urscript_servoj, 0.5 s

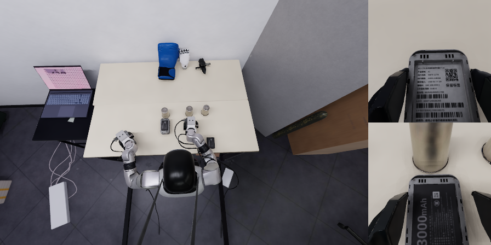R joints -34 -11 22 -7 54 49 -57, 365 -79 45, 80 -5 -60, -6 -100 1, 68. L joints -4 39 22 -16 -68 49 49, 279 369 69, 64 51 -57, 61 -79 -3, 63. Camera 0 -15 1006, 35 -2 -94, -6 -100 0
servoj([-0.5916, -0.1972, 0.3858, -0.1256, 0.9411, 0.8567, -1.0006]) # right
rq_move(44) # right
servoj([-0.0691, 0.6867, 0.3894, -0.2797, -1.1951, 0.8608, 0.8591]) # left
rq_move(59) # left

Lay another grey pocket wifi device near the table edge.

servoj([-0.0938, -0.4402, 0.1682, -0.7309, 1.1062, 0.9306, -1.0777]) # right
rq_move(69) # right
servoj([0.0674, 0.3863, 0.0750, -0.8480, -1.1928, 0.9293, 1.2655]) # left
rq_move(94) # left
